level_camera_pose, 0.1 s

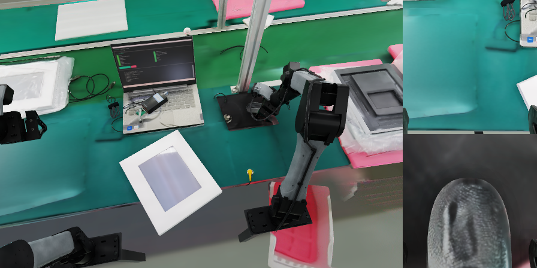R 247 792 560, -41 90 16, 41 2 91, 98. L -450 502 291, -10 87 48, 98 0 20, 98. Camera 817, 0 87 49, 100 0 0
R562698390459590516541502591098 L387626323490587548598500520098

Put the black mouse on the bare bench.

R562698390460590516542502591098 L387625323
